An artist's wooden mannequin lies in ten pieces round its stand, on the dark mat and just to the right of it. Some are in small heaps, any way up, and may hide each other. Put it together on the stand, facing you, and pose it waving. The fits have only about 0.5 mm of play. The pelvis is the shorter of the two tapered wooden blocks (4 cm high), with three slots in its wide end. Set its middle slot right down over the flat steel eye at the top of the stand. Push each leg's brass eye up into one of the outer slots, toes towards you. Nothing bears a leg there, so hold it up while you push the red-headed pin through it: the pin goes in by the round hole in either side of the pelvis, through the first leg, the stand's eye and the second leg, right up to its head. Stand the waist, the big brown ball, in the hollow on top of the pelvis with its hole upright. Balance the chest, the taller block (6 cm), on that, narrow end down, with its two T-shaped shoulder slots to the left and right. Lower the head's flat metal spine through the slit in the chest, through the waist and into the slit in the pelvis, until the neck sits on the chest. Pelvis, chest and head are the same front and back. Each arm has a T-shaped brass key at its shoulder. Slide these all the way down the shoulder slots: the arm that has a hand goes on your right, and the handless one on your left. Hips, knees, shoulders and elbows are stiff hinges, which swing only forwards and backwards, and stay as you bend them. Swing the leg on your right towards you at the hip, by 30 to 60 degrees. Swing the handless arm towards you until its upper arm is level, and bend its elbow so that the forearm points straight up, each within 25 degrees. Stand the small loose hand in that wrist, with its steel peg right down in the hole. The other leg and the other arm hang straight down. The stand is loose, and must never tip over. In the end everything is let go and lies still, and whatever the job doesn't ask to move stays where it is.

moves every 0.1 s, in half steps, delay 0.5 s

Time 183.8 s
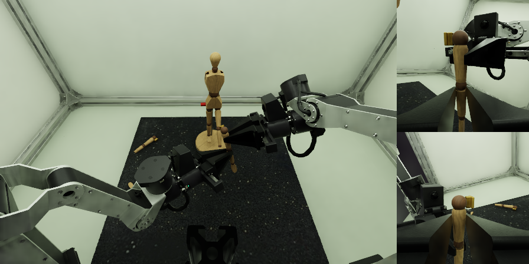C546 R515590330404526495503530595016 L520600328585494553547462420013

R500500500500500500520
R500500500500500500516
hold
hold
hold
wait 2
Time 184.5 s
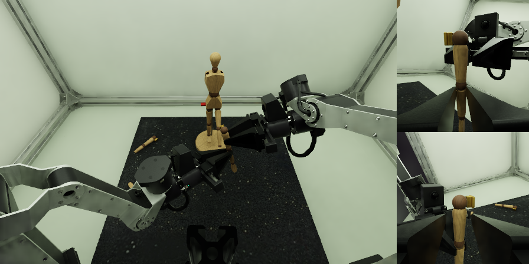C546 R515591330404526495503530595034 L520600328584494553547462420013

hold
R517494500
R533490502
R544486509
R547488512
R555488519500512500500 L508490523499488502490
R562486529502522501500 L517482545499478504490
R551484550509522504500 L521472549501476503490
R537484564511516504500 L522468543503478503490
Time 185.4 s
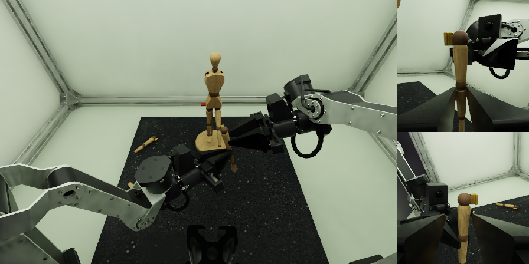C546 R520589329404526494502528596035 L520600328584494553547462420013

R526490575511512504500 L521472540500478504490
R517498554505508504500 L516480524501486503490
R517502556505506504500 L515478523503486503490
R517500565507506505500 L512478529502482507490
R522500582509508506500 L515470534500478504490
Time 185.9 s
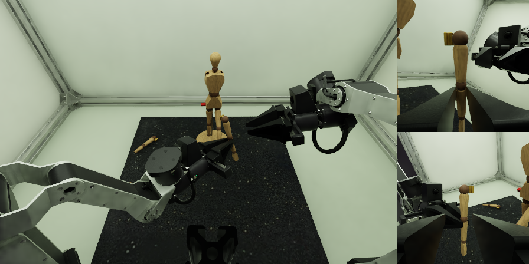C546 R531585337403524507513524596035 L522596338574497567561463430013

R515504555505506504500 L512474520502486501490
R517506556505506504540 L512478518503486503490
R519502566507506505540 L510480523502482507490
R523502582509508504540 L512472529500478506490
R517508556504506501521 L510476517501488503490
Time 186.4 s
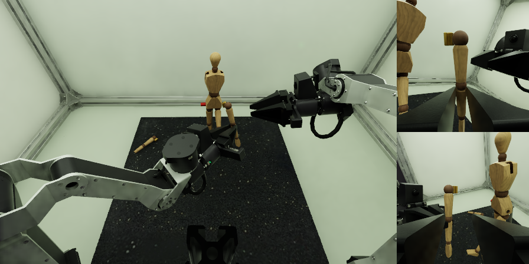C546 R534583352403519514518518597035 L524591346562500579573464442013

R515508555505506504509 L510476517502488505490
R519504568505506504500 L508480524502482507490
R522504580511506504500 L512472529500478506490
R518508557506506502500 L512480518500486504490
R517510556505506504500 L513480516500486504490
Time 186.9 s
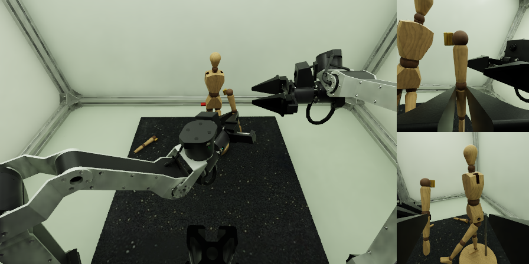C546 R538582365403515520522512597086 L525586352550501587582466453013

R519504566505506504500 L510484523502480507490
R524502580511508504500 L512480529502478507490
R518510557505506504500 L512486518500488504490
R518514557507506505500 L512488518500488504490
R523508567508506507500 L510488523500480506490
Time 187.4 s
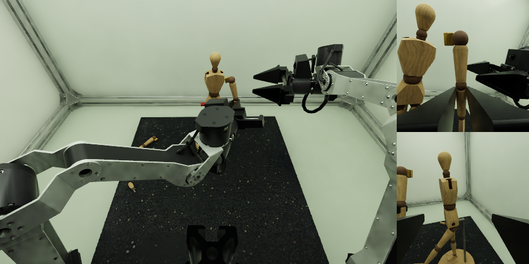C546 R541582379404510524525509596087 L526582358535504593590470467013

R529506580514508508500 L512488529500478506490
R523514556509506506500 L514492519500488504490
R512522529 L513496527500482506490
R506516511 L512498539501470509490
R504506506 L516504547500464511490
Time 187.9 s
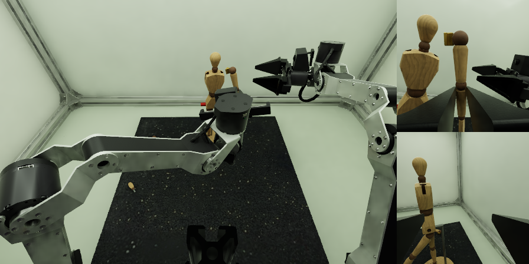C546 R545579393404503529529503596087 L526578364519505598595473483013

R504502506 L518512548500464511490
R503500503 L512518541500466511490
R503500503 L505522536499466508490
R503502503 L504518523500478506490
L497516514501488503490
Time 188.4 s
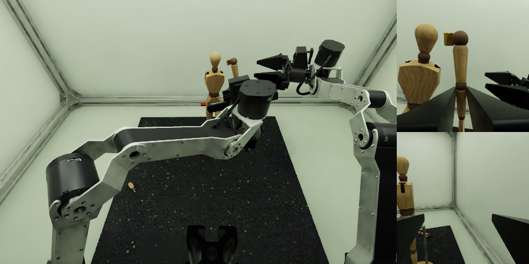C546 R547581399405500531531500595087 L527576372496505600597478505013

L488516504499492504490
L481512503499492504490
L484510502499494502490
L485512500499494502490
L485510500501494503490
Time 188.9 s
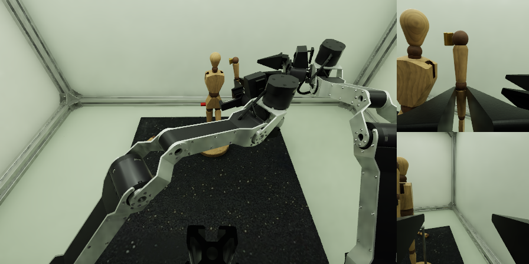C546 R548581400405500531531500595087 L528581379474505596595484526013

L487508501501494503490
L487508501499494502490
L493506502
L498504499
hold
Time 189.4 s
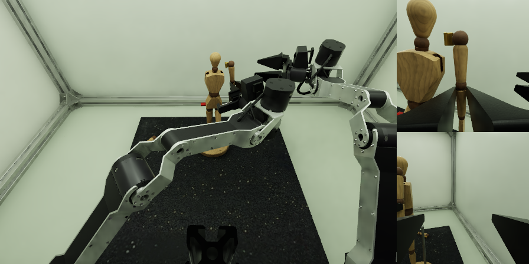C546 R548581400405500531531500595087 L525583380469504595594485531013

hold
L498504499
L496504499
L496508499
L496510499
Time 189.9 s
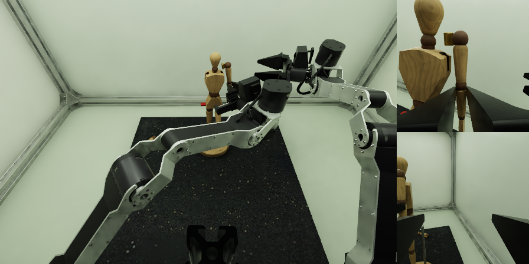C546 R548581400405500531531500595087 L523583380467504594593486534013

L496506499
hold
hold
hold
hold
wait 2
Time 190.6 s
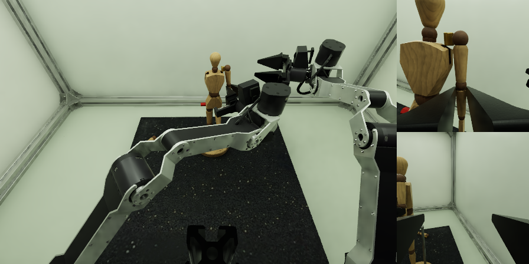C546 R548581400405500531531500595087 L523586380467504594593487534013

hold
hold
L500500500500502500490
L500500500
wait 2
L500502500
hold
L498504499
L496504499
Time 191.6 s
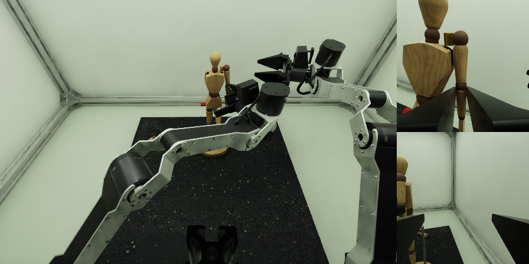C546 R548581400405500531531500595087 L522585380466504594593486534013

L498506499
L500510500
L502512501
L502512501
L502510501
L502510501
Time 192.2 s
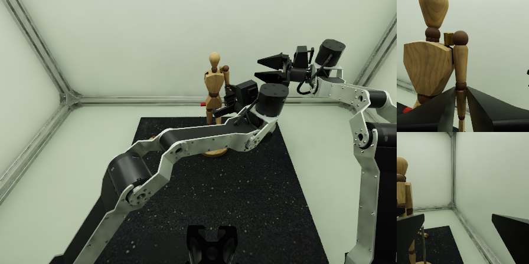C546 R548581400405500531531500595087 L522586379467504594593486534013

L502510501
L503508499
L503506499
L502506501
L502504501
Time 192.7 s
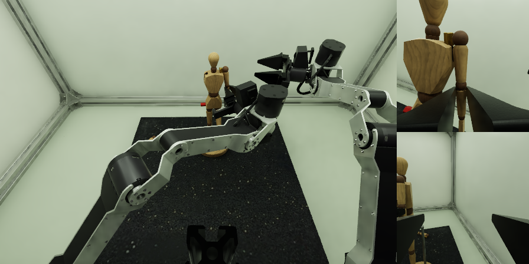C546 R548581400405500531531500595087 L522586379467504594593485534013

L503504499
hold
hold
hold
L503508499
L504512500499500497490
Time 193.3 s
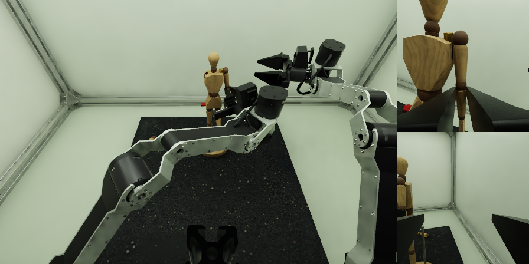C546 R548581400405500531531500595087 L522587379467504594593485534013

L504516500
L504516500499502497490
L505512498
L503510497501500496490
L503506497
L503504499
L503504499
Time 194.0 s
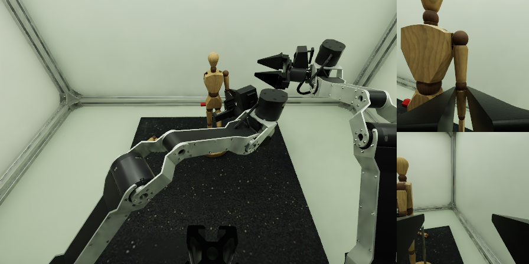C546 R548581400405500531531500595087 L522590380467505594593485534013

L500504500
L500504500
L501504498
L501504498
hold
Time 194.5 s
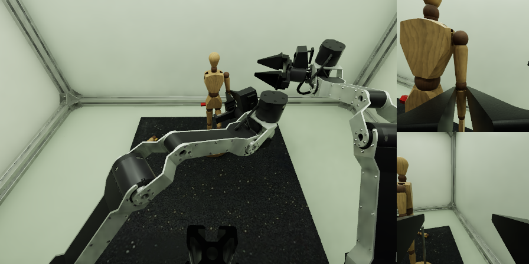C546 R548581400405500531531500595087 L523591379467505594593484533013

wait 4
L500502500500500500520
L500502500500500500520
L500502500500500500515
L500492500
L500490500
L500490500
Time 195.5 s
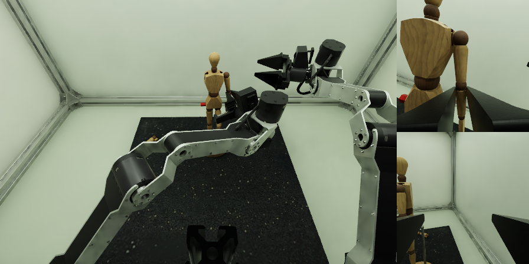C546 R548581400405500531531500595087 L523591379468505594593483533017

L500494500
hold
hold
L508496473
L517496446499500502500
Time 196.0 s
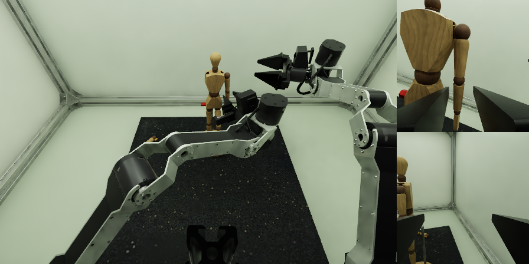C546 R548581400405500531531500595087 L523592379468505594593484533032

L499502431490506513500
L473510433482510525500
L462506459486506520500
L452506470486506518500
L443516469480508522500
L448518473483506521500
L446520485481506521500
L436528494477506525500
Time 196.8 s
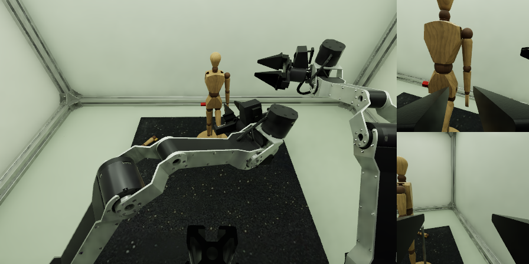C546 R548581400405500531531500595087 L521593367469509595595496531032

L447522498482504519500
L447522505482504519500
L441530507476506523500
L450524506480502518500
L449526510481502516500
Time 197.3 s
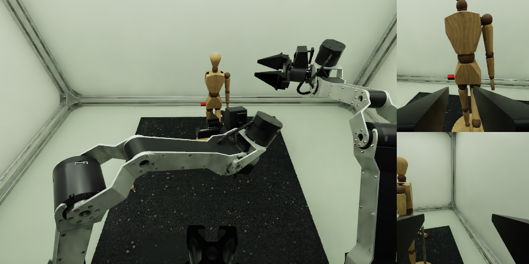C546 R548581400405500531531500595087 L509597362473518594595517524032

L444532510473506519500
L451526509481502516500
L447526509479502515507
L445534508472506517507
L449526510480502513500
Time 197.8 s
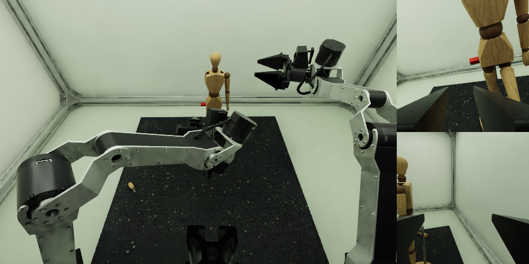C546 R548581400405500531531500595087 L499602363473529592593534517032

L448526507478502513500
L444536506470506516500
L450528506478502513500
L448526505477502510500
L445534502470508512500
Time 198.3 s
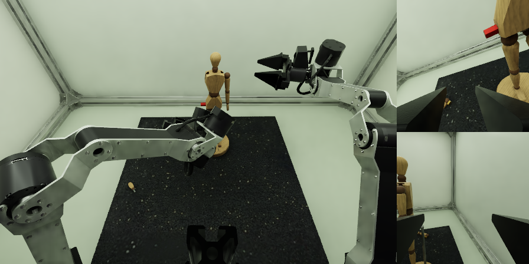C546 R548581400405500531531500595087 L486609366470542586587548507038

L449526504477504508500
L447526498476504506500
L444534495467508506500
L449526497476504506500
L450524495477504504500
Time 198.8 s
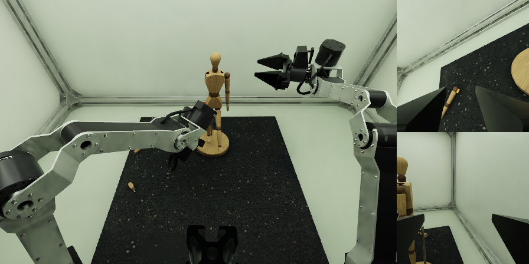C546 R548581400405500531531500595087 L475616367470557577581557489038

L446532489466510504500
L429536489461510502500
L432532488461508500500
L441526487463510496500
L446522489462510492500
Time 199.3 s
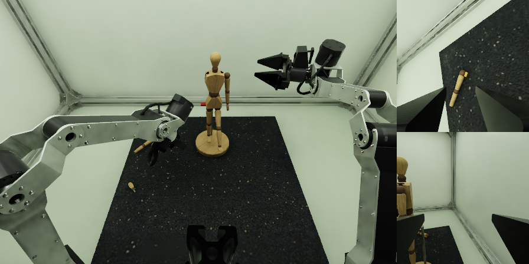C546 R548581400405500531531500595087 L465622366471570566578557474038

L451518494464508488500
L456516498465508486500
L465510512466508482500
L472506523467508480500
L483506543469504479500
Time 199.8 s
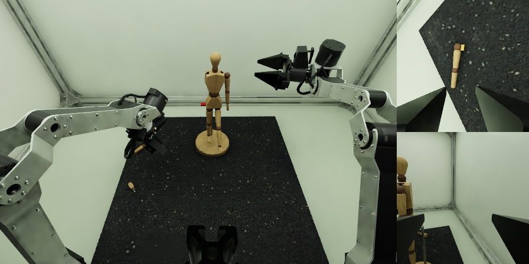C546 R548581400405500531531500595087 L450629363478588542574543448038

L491508550472502483500
L497508552480502486500
L498518538485502490500
L497524525490500492500
L497526514492500493500
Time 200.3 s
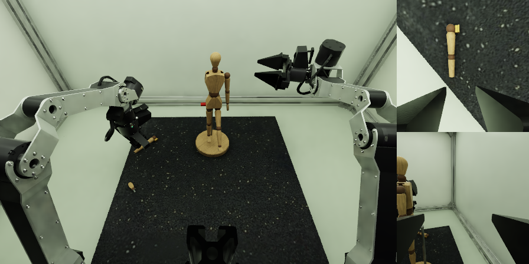C546 R548581400405500531531500595087 L443631364494599515574515434038

L497522507493502495500
L497518507493502495500
L499518508493500495500
L497520507493500495500
L498518506493500495500
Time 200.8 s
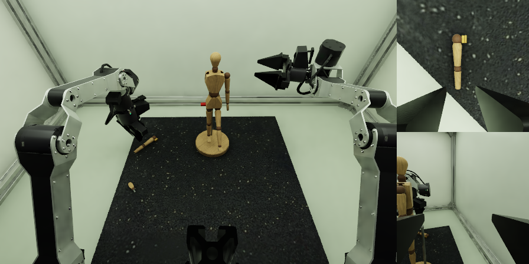C546 R548581400405500531531500595087 L443634372502600504574501433038

L497512503
L497506501
hold
hold
hold
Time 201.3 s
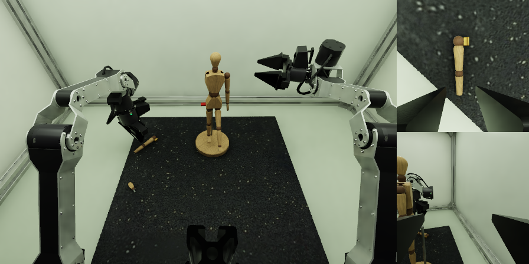C546 R548581400405500531531500595087 L443637374505600500573497432038

L500520500
L500534500500500500500
L501540498
L502538494499500502500
L501528496
L501522496
L503518497
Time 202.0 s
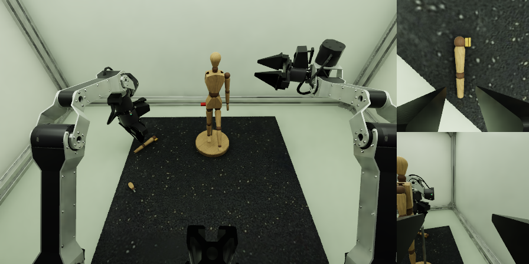C546 R548581400405500531531500595087 L443640375506600500573496432038

L503516499
L503518497
L503520497
L501518496
L503512497
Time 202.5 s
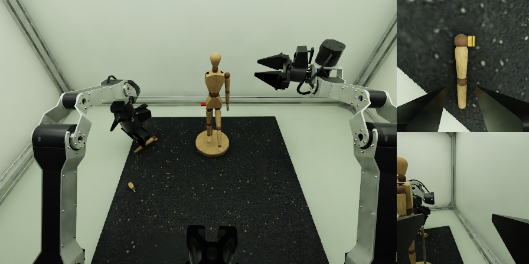C546 R548581400405500531531500595087 L443645375506600500573496432038

L503506499
L503504499
L503504499
hold
hold
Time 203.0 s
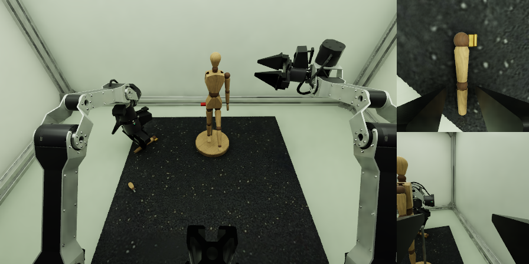C546 R548581400405500531531500595087 L443648374506600500573496432038

hold
hold
hold
L500500500499500502492
L500500500500500500492
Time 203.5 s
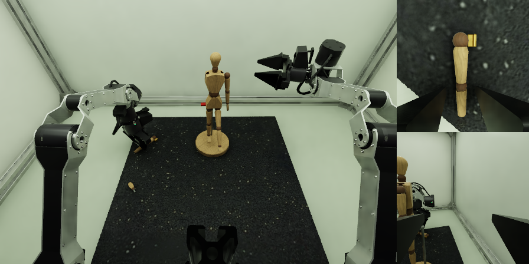C546 R548581400405500531531500595087 L443649374506600500573496432038

L500500500500500500484
L500498500500500500484
L499498502500500500484
L499498502500500500488
L500500500500500500490
L500500500500500500491
L500500500500500500495
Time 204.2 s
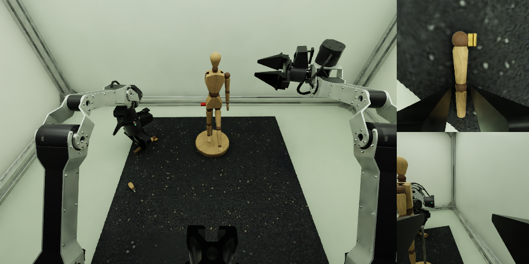C546 R548581400405500531531500595087 L443649374505600500573496432018

L500500500500500500495
L498500499500500500495
hold
hold
hold
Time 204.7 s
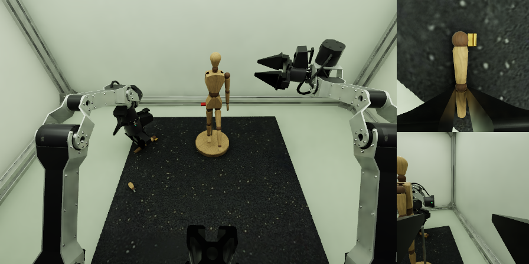C546 R548581400405500531531500595087 L443649374505600500573496432013

R481490484498502495500 L501470503
R460480469494504487500 L501442503
R448468447493500484500 L511424511511498500490
R441458432496496483500 L519416516520498499490
R448462435496498483500 L524422510522498500490
R451468433494498483500 L529436507524496499490
R452472432497496481500 L532448506527494496490
R451472433496496483500 L533460502526496495490
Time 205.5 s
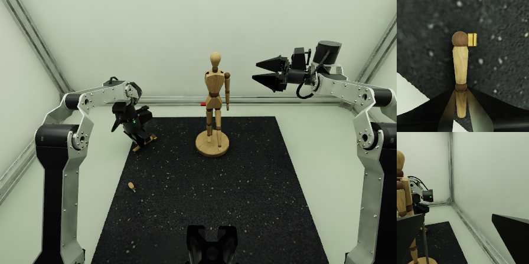C546 R545582398406506534534501594087 L443644374505600498574495433013

R454472432496498483500 L533462498526496495490
R454476430497498481500 L534462496527494496490
R457476429497496481500 L533464494526494495490
R471480454500496489500 L538458491530494490490
R487484480 L540454490535494488490
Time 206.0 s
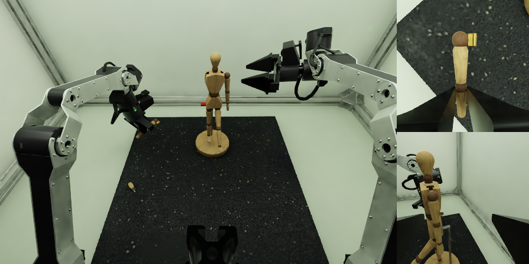C546 R533577382408524531532501595087 L450629377507598520577507436013

R498494495 L545450490539496489490
L546450492539496489490
L547452495537496487490
L546454497537496487490
L547454501539496489490
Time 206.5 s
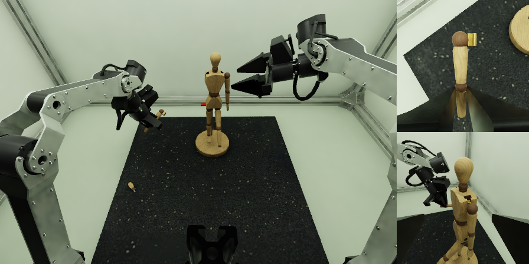C546 R525573371411534529531500595087 L459620377512589544581517444013

L549454502539496489490
L550452505537496487490
L552452505537496487490
L553452508537494489490
L555452507535494488490
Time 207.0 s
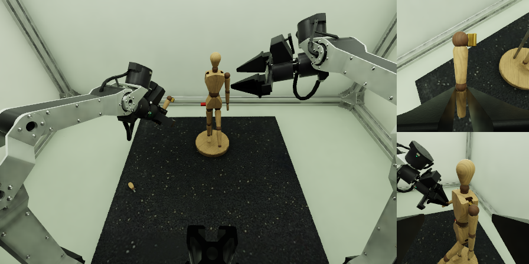C546 R525573371411535529531500595087 L470608378517568571586525455013

L555452502534494483490
L554454500534494483490
L549460491530494484490
L541468488524494484490
L532476489519496486490
